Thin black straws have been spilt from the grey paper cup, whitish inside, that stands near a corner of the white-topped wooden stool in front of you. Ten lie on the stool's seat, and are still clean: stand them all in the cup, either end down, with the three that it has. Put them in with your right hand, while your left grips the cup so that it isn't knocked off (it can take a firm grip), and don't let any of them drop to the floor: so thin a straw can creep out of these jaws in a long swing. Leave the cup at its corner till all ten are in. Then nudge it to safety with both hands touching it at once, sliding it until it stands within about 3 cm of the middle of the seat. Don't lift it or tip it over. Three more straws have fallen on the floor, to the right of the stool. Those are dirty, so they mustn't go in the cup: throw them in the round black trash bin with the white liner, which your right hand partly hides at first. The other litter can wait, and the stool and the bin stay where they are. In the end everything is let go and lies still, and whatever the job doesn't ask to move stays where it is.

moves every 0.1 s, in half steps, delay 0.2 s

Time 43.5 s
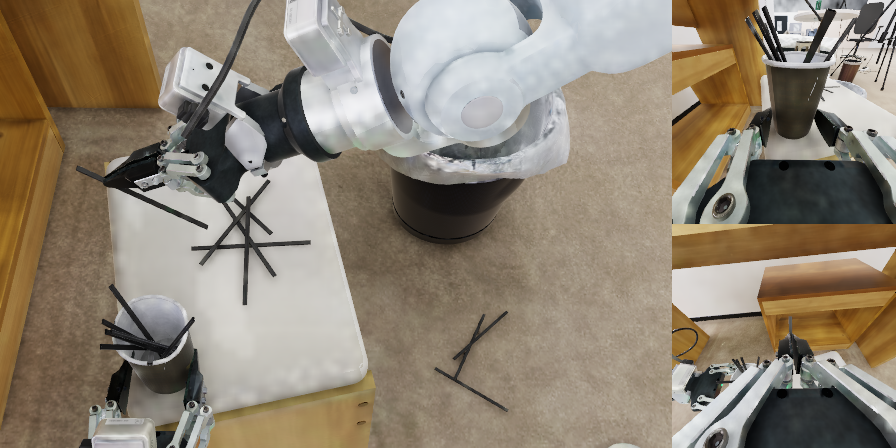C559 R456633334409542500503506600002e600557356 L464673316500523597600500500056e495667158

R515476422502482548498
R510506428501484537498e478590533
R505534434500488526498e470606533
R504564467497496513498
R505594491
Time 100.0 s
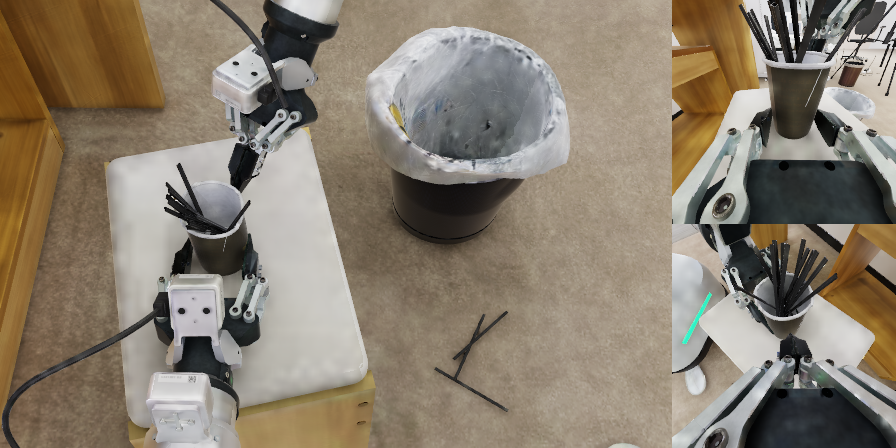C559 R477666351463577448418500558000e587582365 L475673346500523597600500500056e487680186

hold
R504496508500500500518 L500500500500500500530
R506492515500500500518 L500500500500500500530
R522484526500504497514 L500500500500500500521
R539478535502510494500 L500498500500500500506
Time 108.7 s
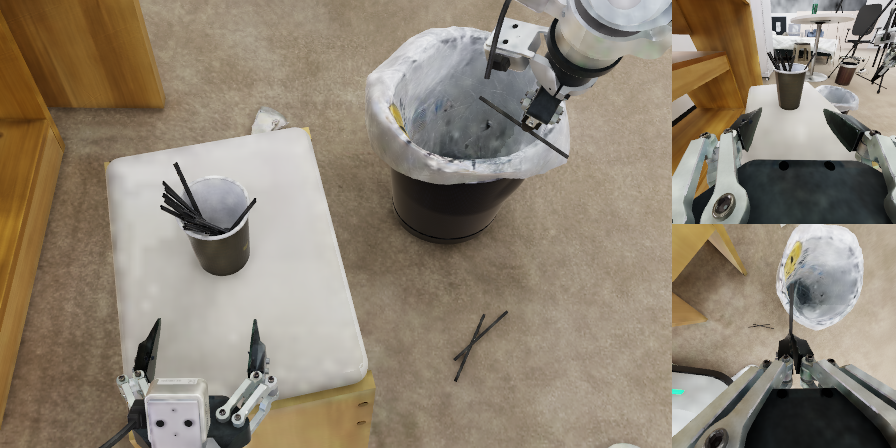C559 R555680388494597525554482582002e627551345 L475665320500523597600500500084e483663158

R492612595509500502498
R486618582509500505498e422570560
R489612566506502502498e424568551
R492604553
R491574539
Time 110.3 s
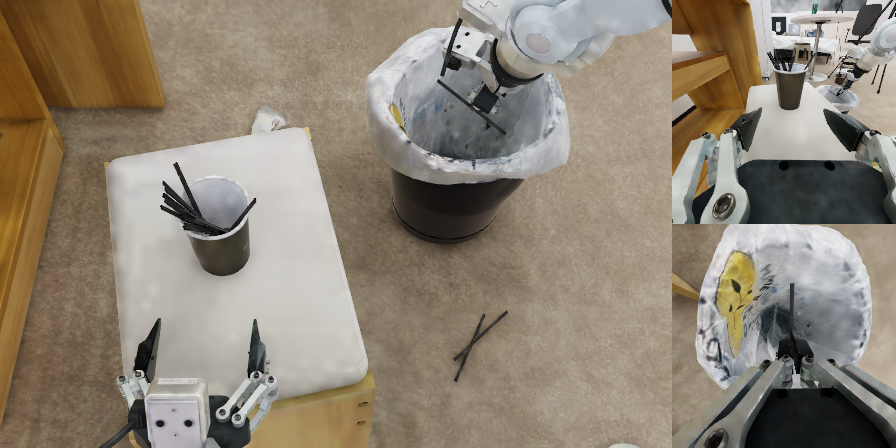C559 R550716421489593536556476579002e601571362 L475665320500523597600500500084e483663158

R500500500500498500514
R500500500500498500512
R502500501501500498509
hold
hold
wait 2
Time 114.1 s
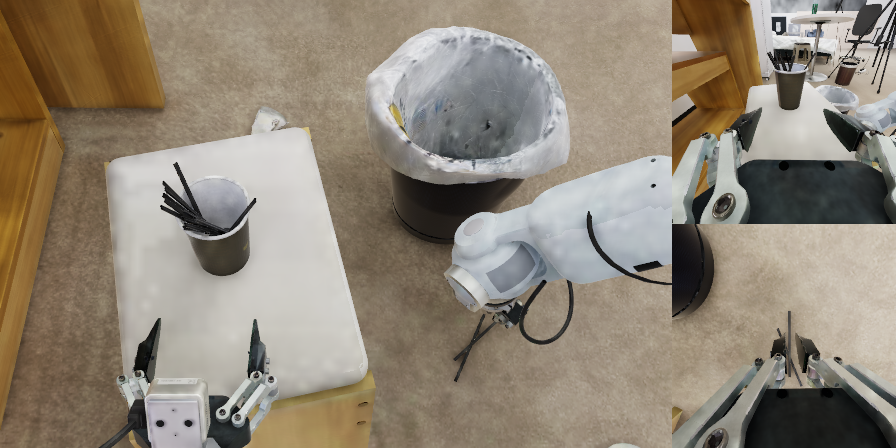C559 R563777371519597518567500426013e617644349 L475665320500523597600500500084e483663158

R512530505e508538468
R503516503e512538466
R502512494
R503506497
R500504500
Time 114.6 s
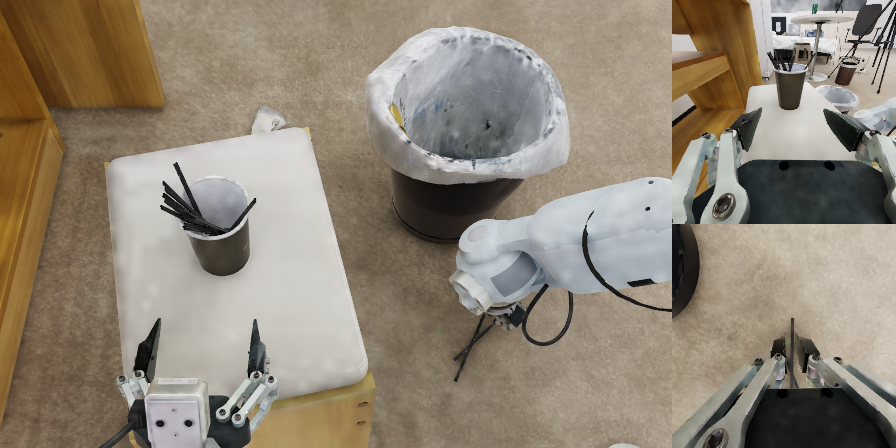C559 R565785373519597517568500426013e617651343 L475665320500523597600500500084e483663158

R498504499500500500495e508524475
R498504499500500500495e511530471
R499506492499504502488
R500504497500502500491
hold
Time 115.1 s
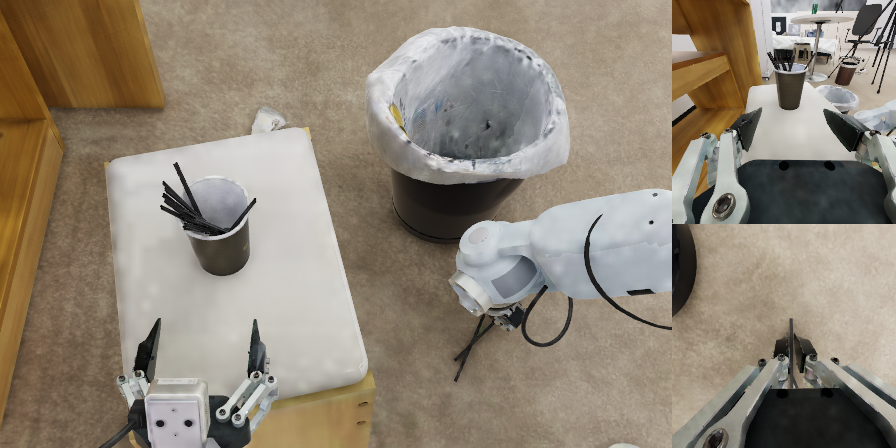C559 R565785373519597517568500427006e619654340 L475665320500523597600500500084e483663158

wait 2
R500490500
R500478500
R500454500
R499436504e536488494
R496448505e531496487
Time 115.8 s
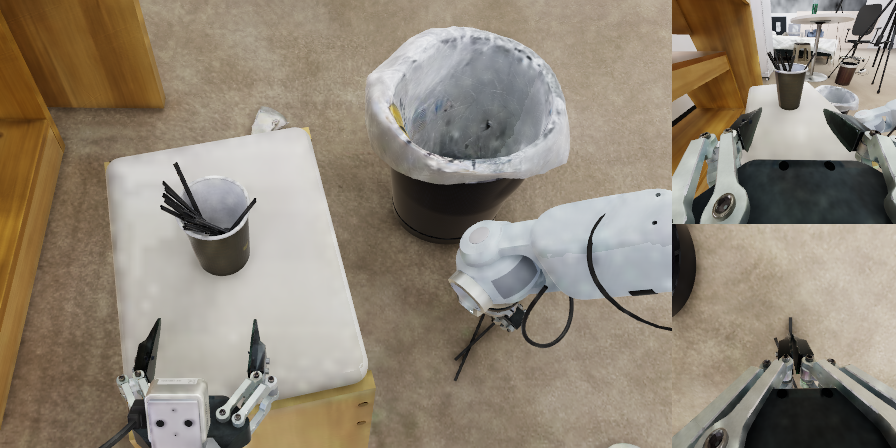C559 R565783372520597517567499426002e620654340 L475665320500523597600500500084e483663158

R495468496
R500486497
R500494503
R500496500
hold
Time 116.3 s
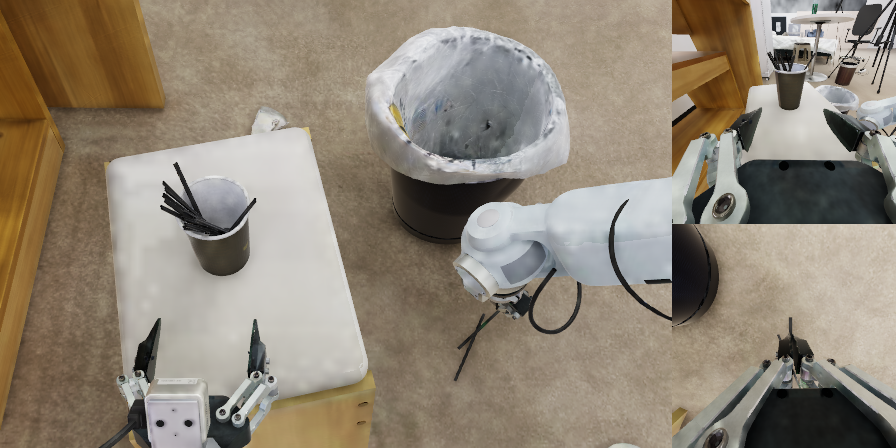C559 R565774373519597517567500426002e625652340 L475665320500523597600500500084e483663158

R501482496
R504470493500500503498
R503440484503498505498
R508416475505498507498e563466487
R507388472505496509498e574456483
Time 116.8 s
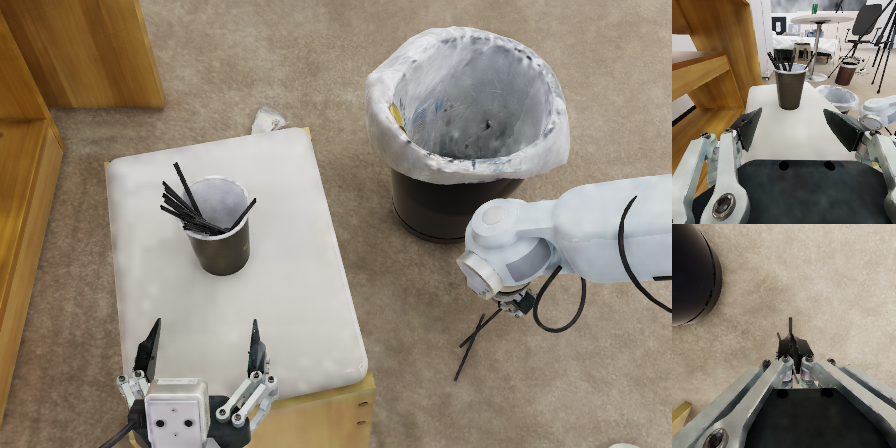C559 R565769372518597518567501426002e628649340 L475665320500523597600500500084e483663158

R507372472505498512498
R505362491505498512498
R502362501507498511498
R497364526508498512498e550436492
R492366538507496511498e542442490
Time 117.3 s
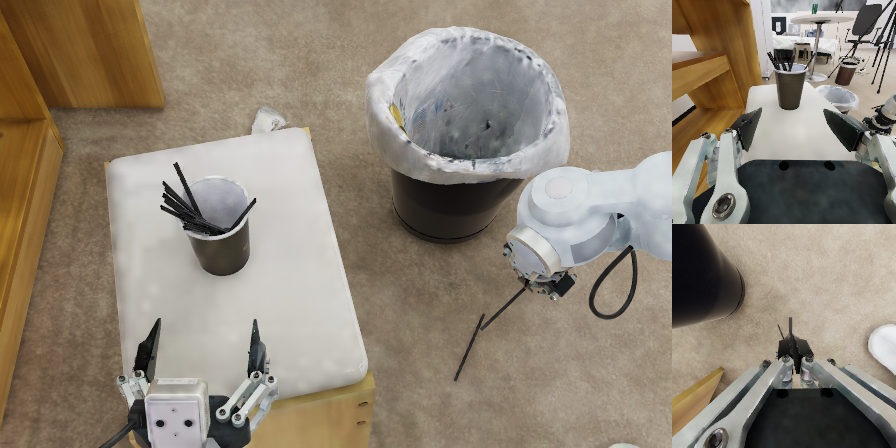C559 R567740367510597523568510427002e644635339 L475665320500523597600500500084e483663158

R490376562507498511498
R485386581508498512498
R482404607511500512498
R480422618510500510498
R478452630508500509498e478534508
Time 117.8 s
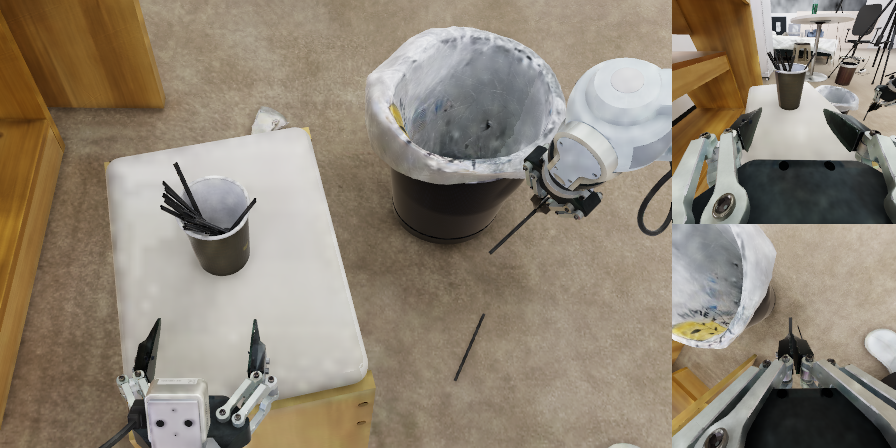C559 R565710380500596528568520430002e652622339 L475665320500523597600500500084e483663158

R475472637510500510498e465554510
R471512626505502512498
R470536624505502512498
R477558600502502507498
R483570577
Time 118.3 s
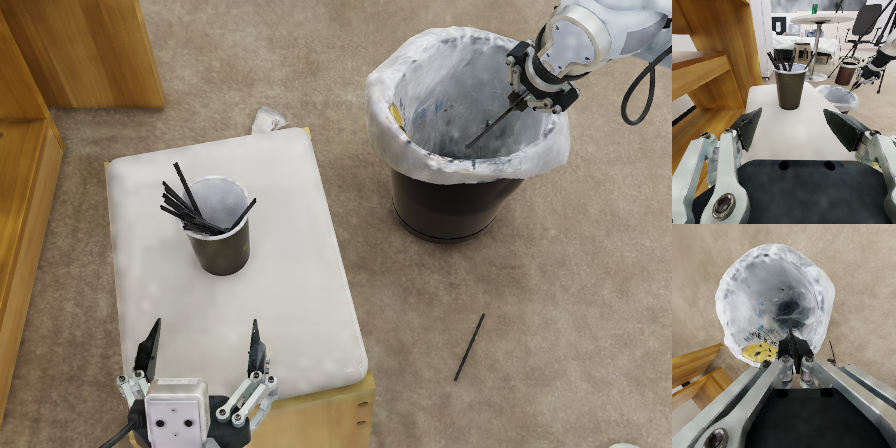C559 R558703413491593535567532433002e645629341 L475665320500523597600500500084e483663158

R486560545
R490544525
R495520512
R497506503
hold
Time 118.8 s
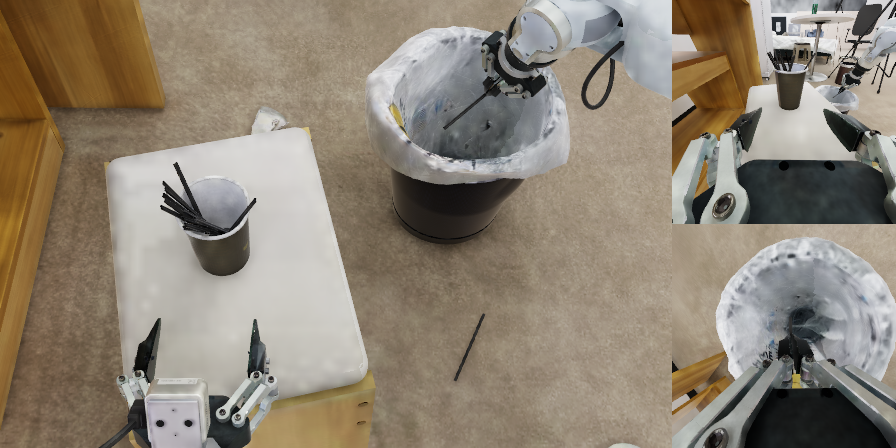C559 R555716427490593535566533433002e635638344 L475665320500523597600500500084e483663158

hold
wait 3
R500500500502500501514
R500500500502500501512
R503502497500500500509
hold
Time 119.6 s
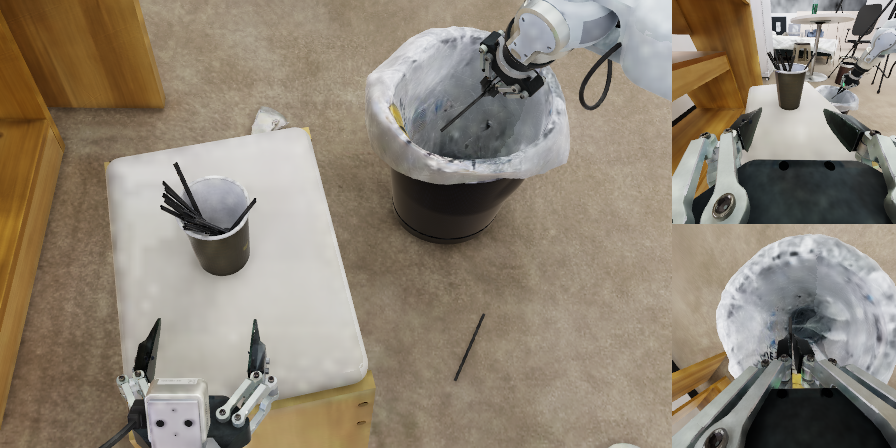C559 R554716428489593536566534433008e634638344 L475665320500523597600500500084e483663158

hold
hold
hold
R500488490
R500474482498498499500
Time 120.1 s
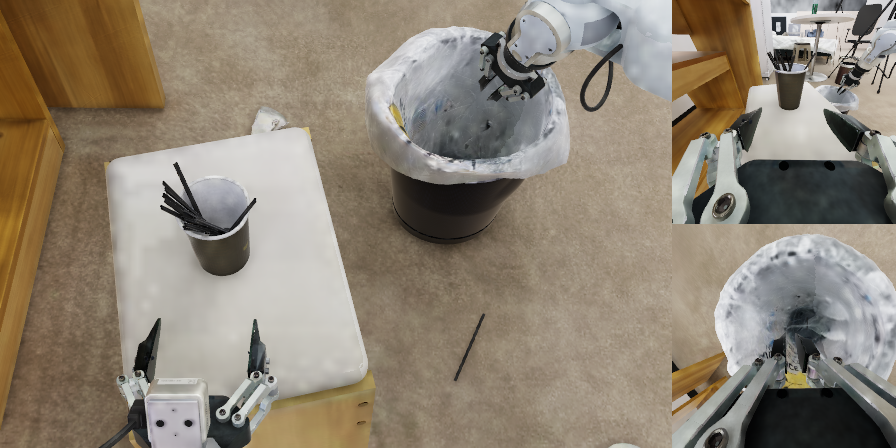C559 R555716427489593536566534433013e635638344 L475665320500523597600500500084e483663158

R499454455495494496500
R498438433495492496500
R494438404497490495500
R492446381494488492500
R486472364494486492500
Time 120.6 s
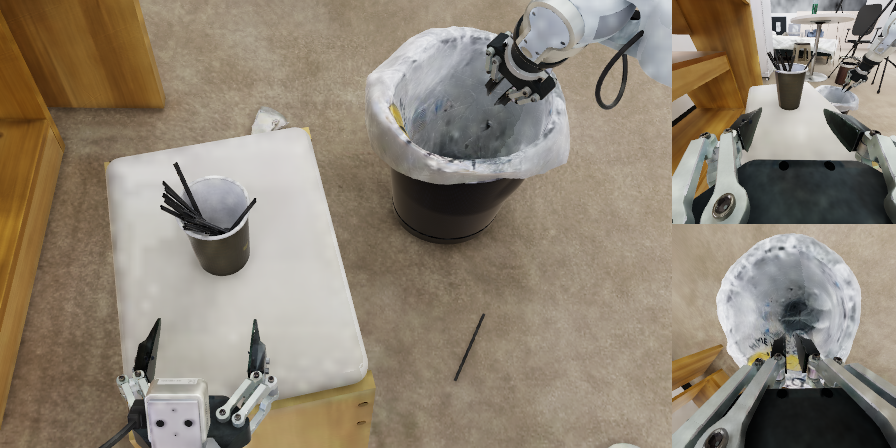C559 R555707416491594532569530434013e640634343 L475665320500523597600500500084e483663158

R486492364495488493500
R488532360492486491500
R488556368492486491500
R489586382491486492500
R490606396489486494500
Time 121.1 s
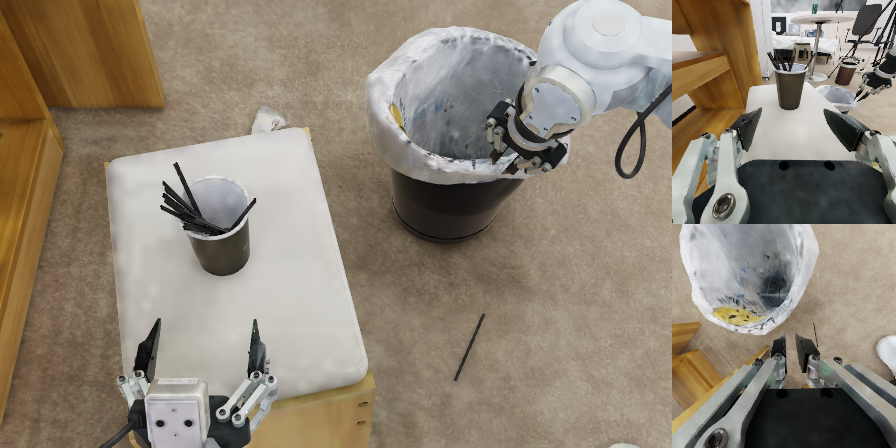C559 R553705384495596527576521439013e645630341 L475665320500523597600500500084e483663158

R498624418489488491500
R500634435489490491500
R503640453489490491500
R507644464489490491500
R508646478490490490500
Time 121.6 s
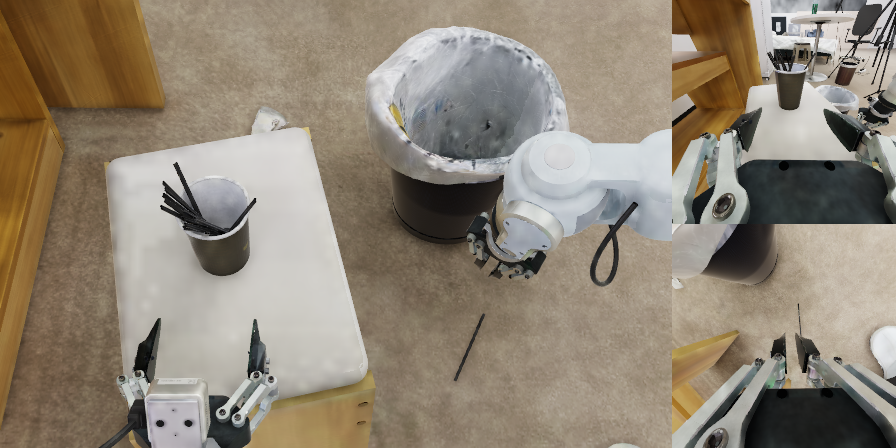C559 R551733364498598519584512447013e641641337 L475665320500523597600500500084e483663158

R510646488490490490500
R509630495492492491500
R512612502494494492500
R506578505497496495500
R505552507498498496500
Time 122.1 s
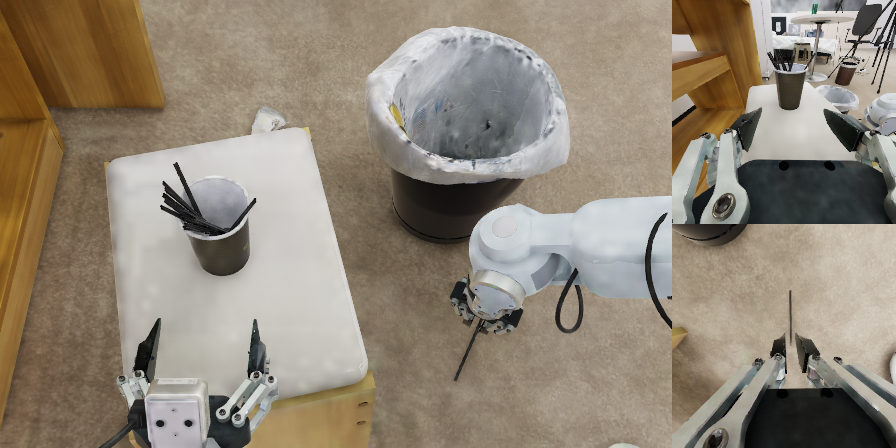C559 R552766360504599512589502454013e632654333 L475665320500523597600500500084e483663158

R499526504
R499508502
hold
hold
R499526504
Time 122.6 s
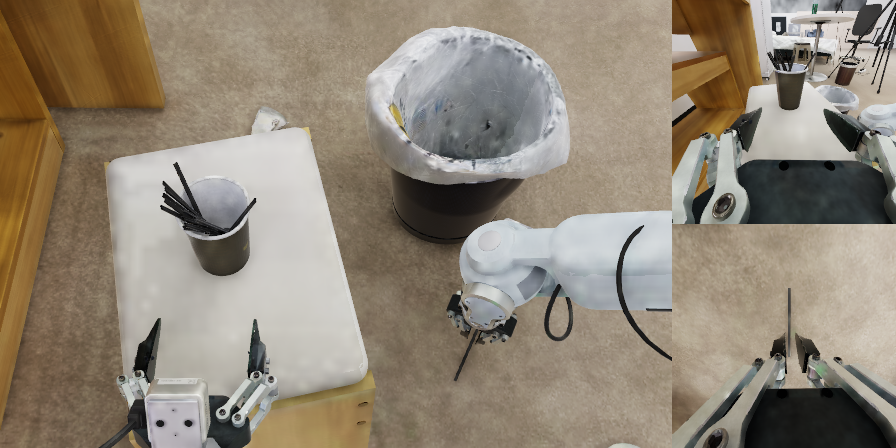C559 R553776361506599511589500455013e627659331 L475665320500523597600500500084e483663158

R501550511
R508548506
R505532504
R500518503
R499510502
R499506502
